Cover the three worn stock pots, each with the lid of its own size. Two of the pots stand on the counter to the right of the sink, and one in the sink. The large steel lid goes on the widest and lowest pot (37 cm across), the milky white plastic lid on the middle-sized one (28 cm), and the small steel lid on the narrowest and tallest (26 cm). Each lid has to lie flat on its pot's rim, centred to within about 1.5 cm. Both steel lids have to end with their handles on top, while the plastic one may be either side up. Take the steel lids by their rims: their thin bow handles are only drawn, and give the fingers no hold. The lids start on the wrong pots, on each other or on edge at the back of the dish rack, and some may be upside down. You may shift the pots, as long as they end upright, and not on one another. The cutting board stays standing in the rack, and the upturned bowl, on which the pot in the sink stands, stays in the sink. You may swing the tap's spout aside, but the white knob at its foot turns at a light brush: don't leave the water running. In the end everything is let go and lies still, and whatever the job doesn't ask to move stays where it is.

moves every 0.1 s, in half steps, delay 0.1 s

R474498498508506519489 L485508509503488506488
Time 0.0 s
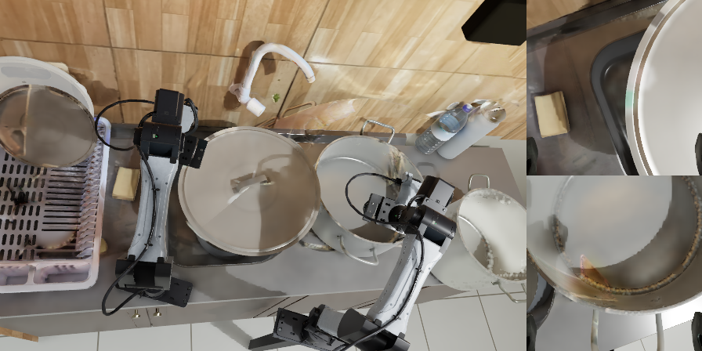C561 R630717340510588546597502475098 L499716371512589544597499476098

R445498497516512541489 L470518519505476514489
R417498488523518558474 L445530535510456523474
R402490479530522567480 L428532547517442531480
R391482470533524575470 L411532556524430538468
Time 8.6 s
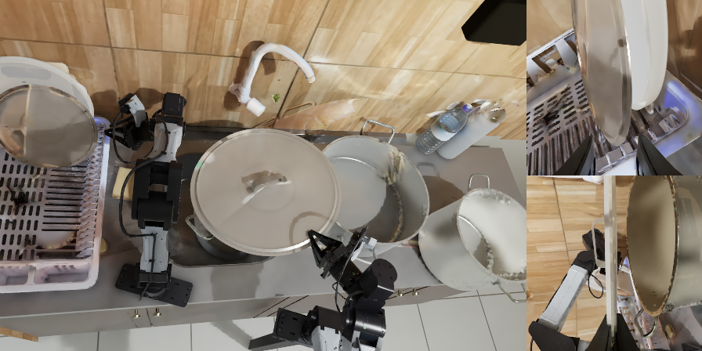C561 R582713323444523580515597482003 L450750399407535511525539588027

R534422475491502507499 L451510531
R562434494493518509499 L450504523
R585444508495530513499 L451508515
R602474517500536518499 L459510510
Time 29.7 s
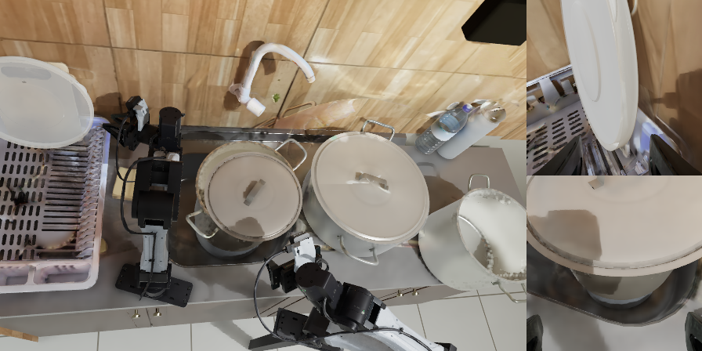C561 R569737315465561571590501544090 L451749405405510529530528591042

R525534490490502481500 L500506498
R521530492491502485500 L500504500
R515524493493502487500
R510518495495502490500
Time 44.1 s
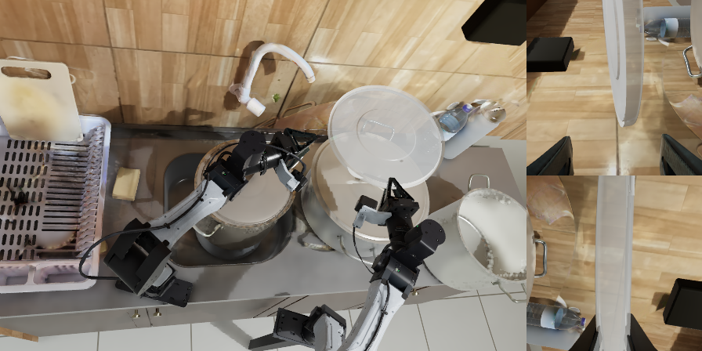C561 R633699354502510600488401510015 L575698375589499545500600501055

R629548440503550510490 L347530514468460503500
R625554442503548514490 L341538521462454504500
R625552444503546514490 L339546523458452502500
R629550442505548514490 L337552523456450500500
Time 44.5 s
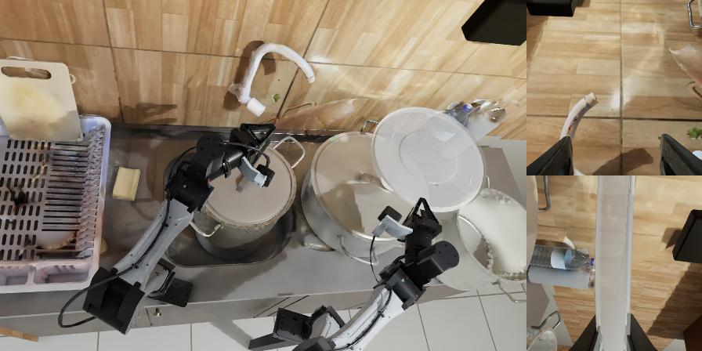C561 R654703343530507595492401510015 L548694376577500564504600496055

R631552442505548514490 L337558521454448498500
R631552440505548514490 L343560517453448496500
R633550437507550511490 L348554512455450492500
R632548433507550509490 L378542507463460491500
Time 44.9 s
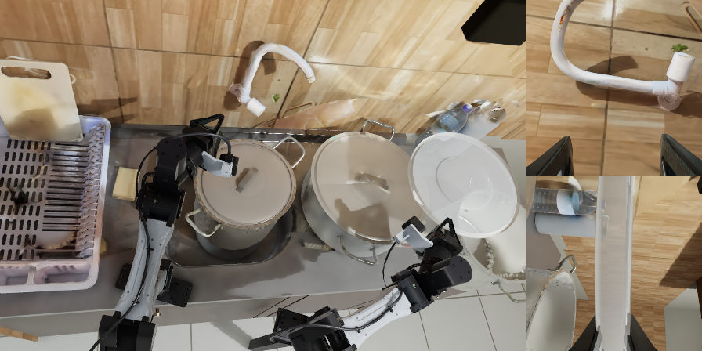C561 R674709333551508585499400510015 L519696378552509585510598483055

R634550431507550509490 L406528503471470491500
R624546434509548509490 L454520500479486494500
R615542437509544507490 L484516501486498495500
R590528447509536505490 L502512502490502497500
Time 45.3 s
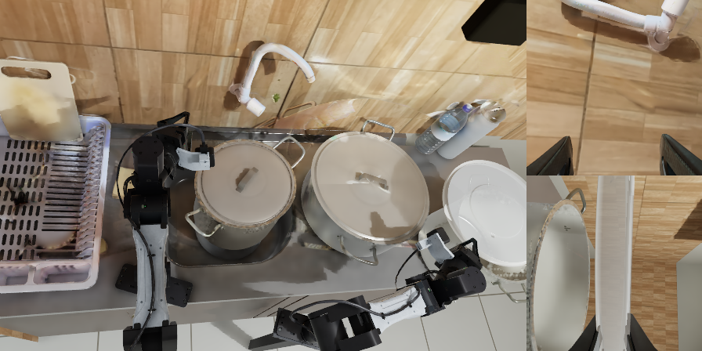C561 R696718323572510569506400507015 L504700378535518592517595475055

R570514455508530501490 L502510504492504497500
R544498472508520499490 L502506504494502497500
R524488482506514497490 L502504504496502498500
R513484489506510497490 L500502504
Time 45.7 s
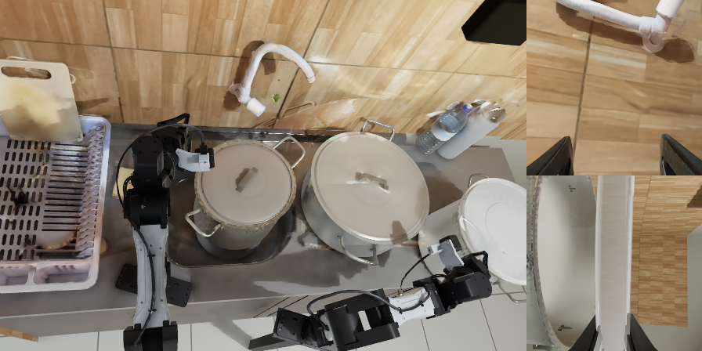C561 R704721318578510562509401505015 L504700378536519591518595473055

R509488489504508498490
R507494491504506500490
R505496491504506500490 L498502502
R505498493 L498502502
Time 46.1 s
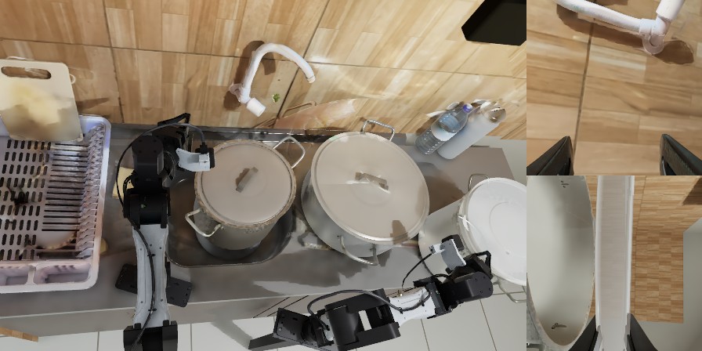C561 R704720318579508561507400504015 L504700378537519591518595473055

R503500494
R502502496
R500504498
R500506498
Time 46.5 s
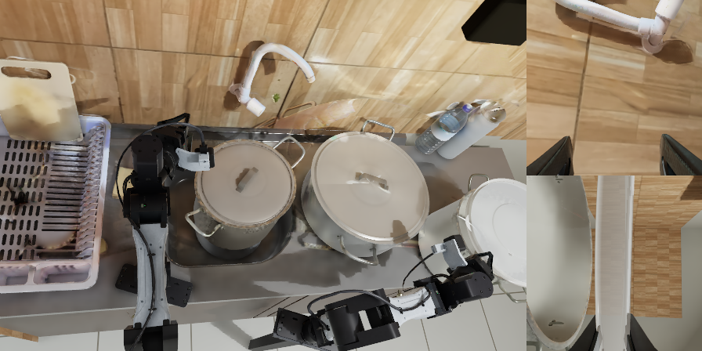C561 R705719317580507559507400503015 L504700378537520591518594472055

R500506500
R500506500
R498506500
R498506500
R498506500
R500506500
R498506500
R500506500
R500506500
R500506500
R500506500
R500506500
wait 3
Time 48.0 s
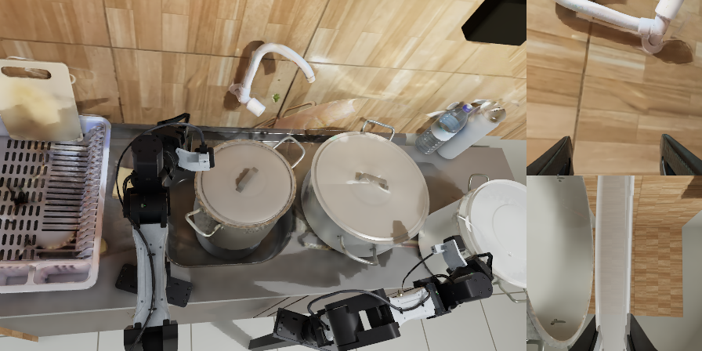C561 R705720317580508559507400503015 L504700378537520591518594472055

hold
R502514504498500502490
R507526505496500504490
R509544509495500507490
R511556511493498507490
R509554507494500505490
R505544506
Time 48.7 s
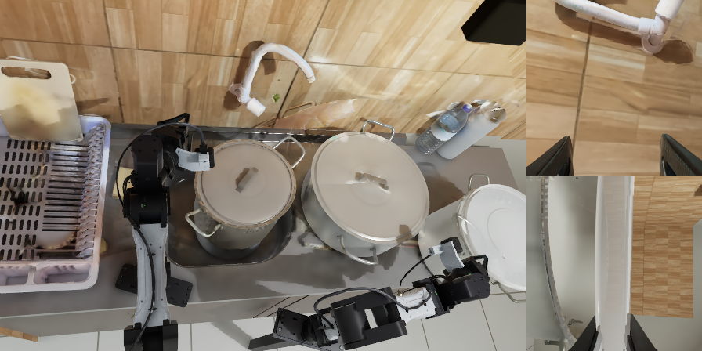C561 R707729317580514558513401505015 L504700378537520591518595473055

R500526504
R499512506499498494490
R499512506499498494523
R499524506499498494523
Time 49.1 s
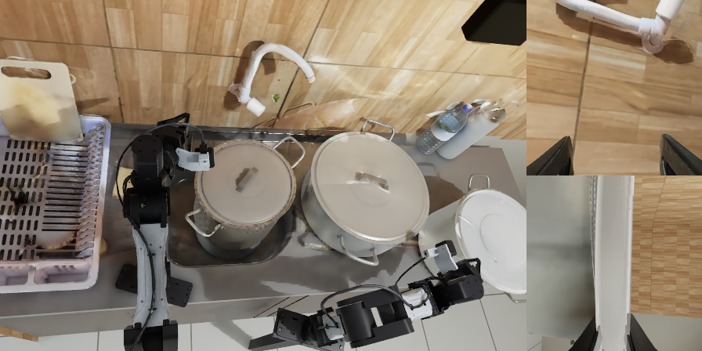C561 R707734317580514558513401506018 L504700378537519591518595473055

R473522488500498496519
R447524469
R447514471
R462494481
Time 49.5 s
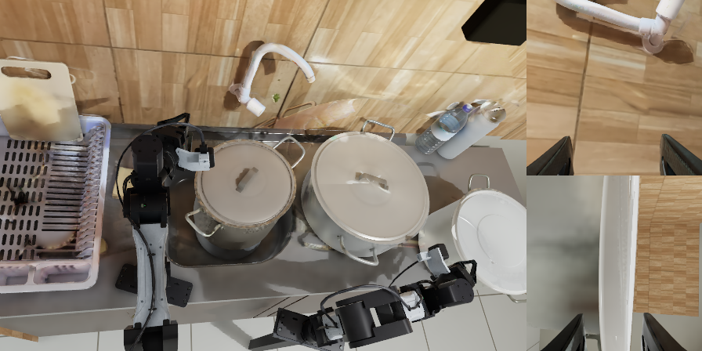C561 R702736313581511557511401505037 L504700378537519591518595473055

R482500500498494502473
R488520505497494508473
R490524505495494511485
R490524503495496511500
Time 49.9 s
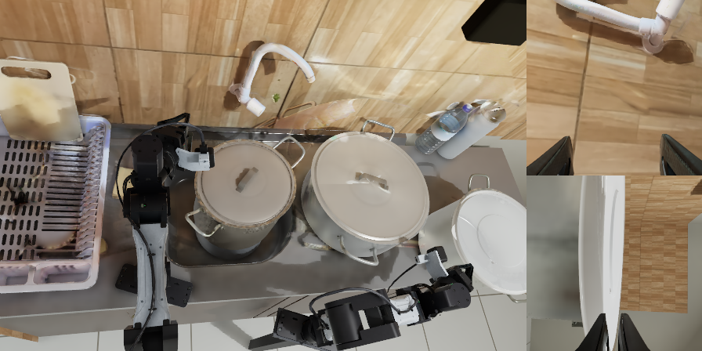C561 R701733313581508558507400504010 L504700378537519591518595473055

R490524503495496511500
R492522503497498510500
R511516515497498508500
R531510527
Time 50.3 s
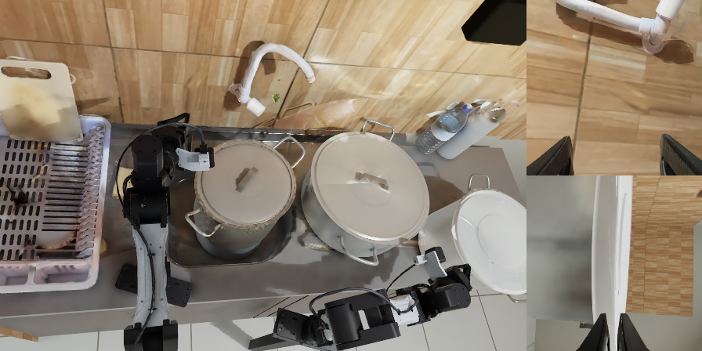C561 R700736313580512559511401506009 L504700378537519591518595473055

R545504534
R552494537
R543484528
R536480521501504494500
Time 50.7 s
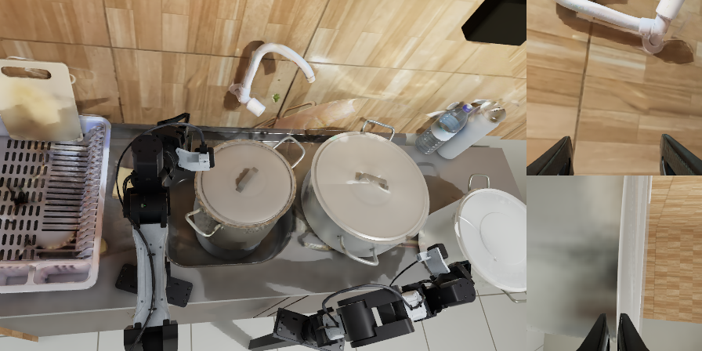C561 R705739317579516560515401507009 L504700378537519591518595473055

R525480512503504492500
R519480508503504492500
R515478507503502492500
R515478507503502494500
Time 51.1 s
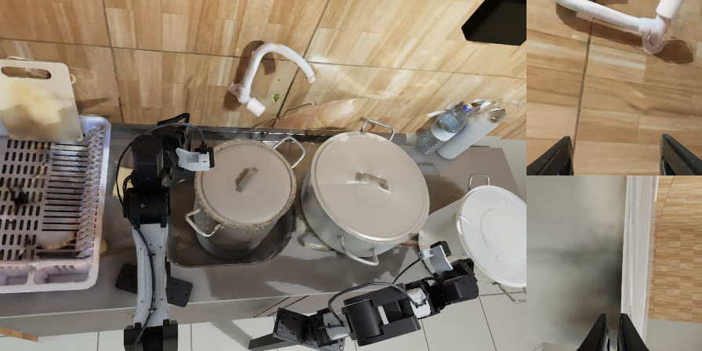C561 R707739318579516559515401508009 L504700378537519591518595473055

R515480507503502494500
R513480507503502494500
R511482507503502494500
R506486503
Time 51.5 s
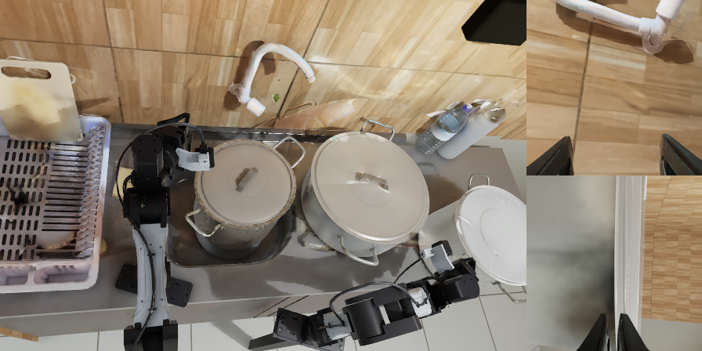C561 R708737319579514559512401507009 L504700378537519591518595473055

R504492502
R504492500
R504494500
R502494500
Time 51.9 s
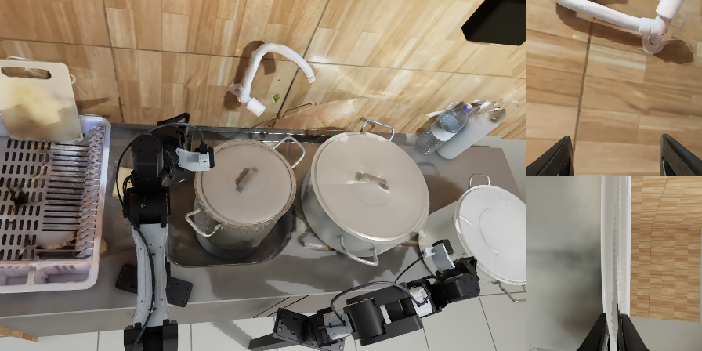C561 R709737319580514559512401507009 L504700378537519591518595473055

R502496500
hold
hold
hold
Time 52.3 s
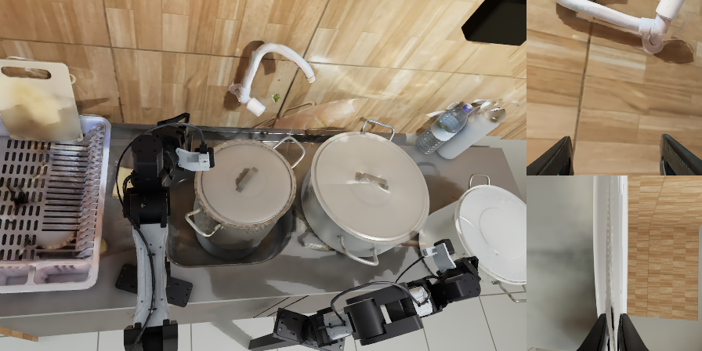C561 R709736319580512559511401506009 L504700378537519591518595473055

R498504500
R498508500
R498510500
R496510500
R498510500
R498510500
R498510500
R498510500
R498508500
R487504491
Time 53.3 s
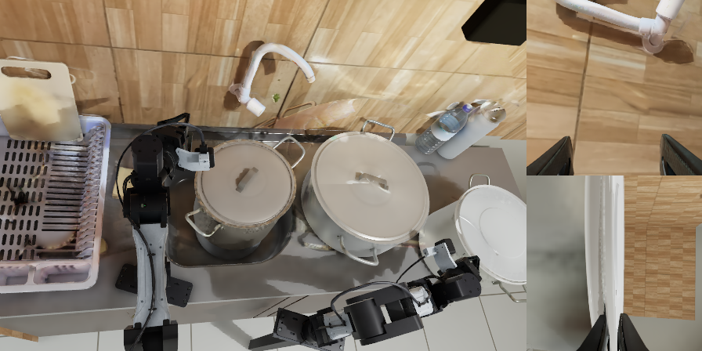C561 R709735319580512559510401506009 L504700378537519591518595473055

R476498482
R455482466498500502532
R433466454500500500532
R427454449500498498540
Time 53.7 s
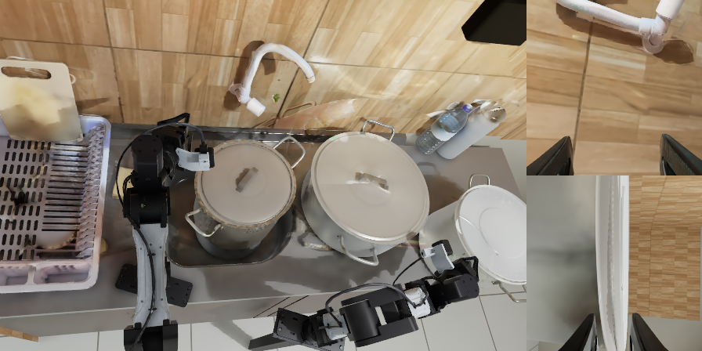C561 R706735317580513558512401506032 L504700378537519591518595473055

R427456451500498500530
R445478465496496504539
R456498476497496508524
R473516490495494509511
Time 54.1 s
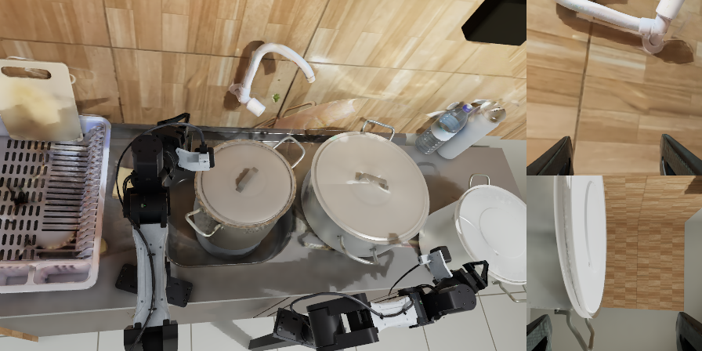C561 R696724310581509558508400504089 L504700378537519591518595473055

R484520496497496506500
R488516497496496504500
R490510497
R492506497
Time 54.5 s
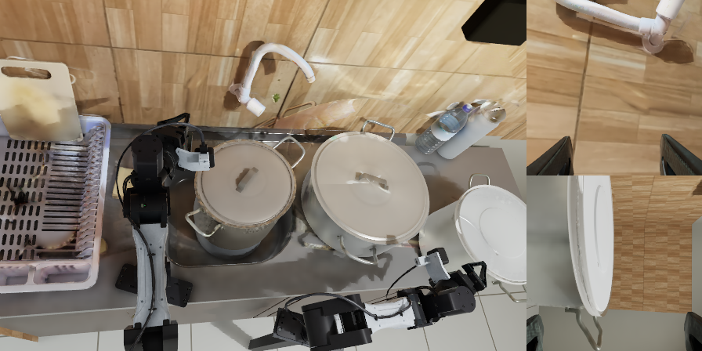C561 R695726309580513558512401505089 L504700378537519591518595473055

R492502497
R494500497
R494500499
hold
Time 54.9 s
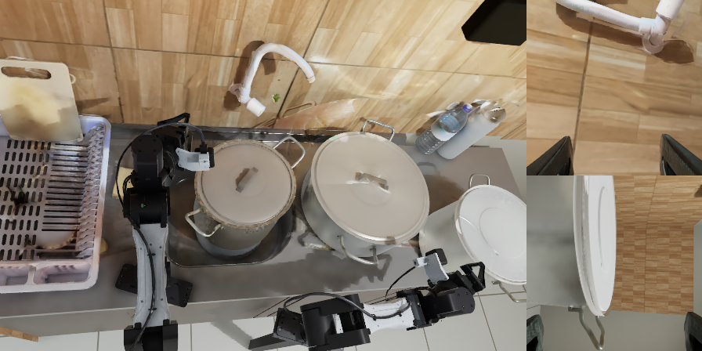C561 R694726309580513559512401506089 L504700378537519591518595473055

hold
hold
hold
hold
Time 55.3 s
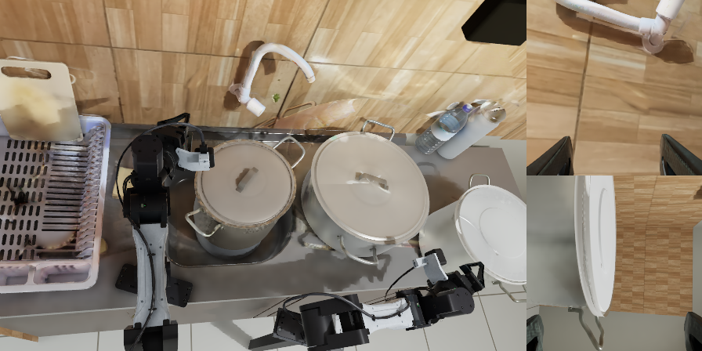C561 R694727309579513559512401506089 L504700378537519591518595473055

hold
hold
hold
hold
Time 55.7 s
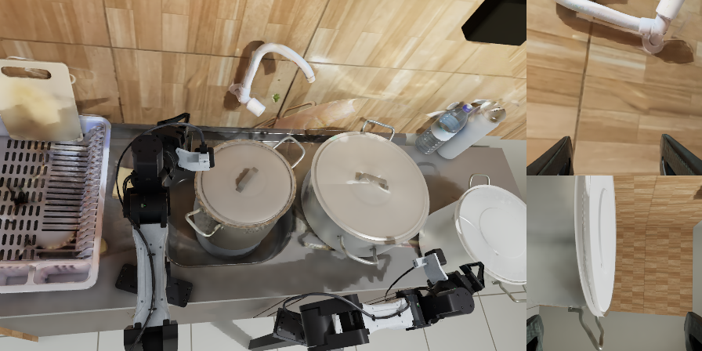C561 R694727309579513559512401506089 L504700378537519591518595473055

hold
hold
hold
hold
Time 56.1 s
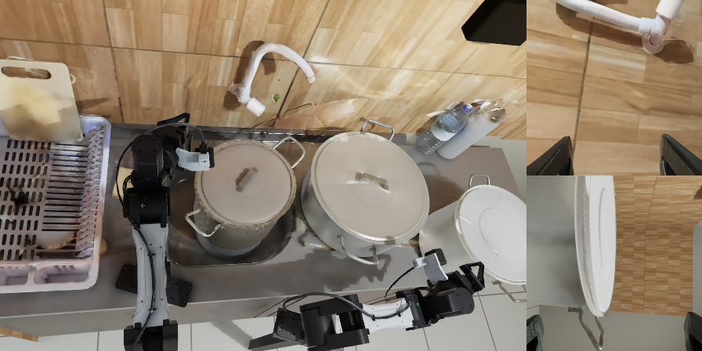C561 R694727309579513559512401506089 L504700378537519591518595473055

hold
hold
hold
hold
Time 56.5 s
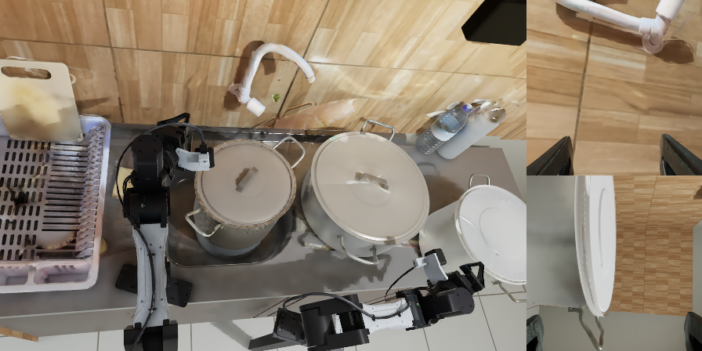C561 R694727309579513559512401506089 L504700378537519591518595473055

done
